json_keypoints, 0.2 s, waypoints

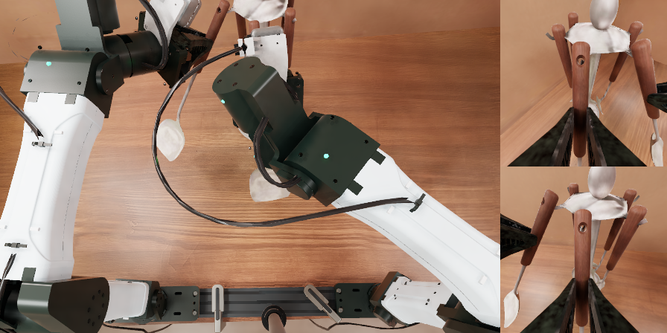R 356 6 352, 88 10 -46, 11 -99 0, 16. L 417 97 359, 55 -68 -48, -78 -63 1, 16. Camera 50 10 786, 33 3 -94, -2 -100 -4
{"right": {"points": [250.7, -5.8, 407.3, 354.4, 24.3, 351.9, 358.5, -11.5, 351.9]}, "left": {"points": [351.1, 179.1, 416.8, 402.7, 85.8, 358.8, 430.7, 108.4, 358.6]}}

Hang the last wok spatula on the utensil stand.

{"right": {"points": [262.1, -12.1, 362.9, 375.9, 10.9, 331.1, 378.4, -8.9, 331.8]}, "left": {"points": [350.9, 166.8, 375.0, 414.2, 70.2, 341.1, 429.8, 82.7, 340.4]}}
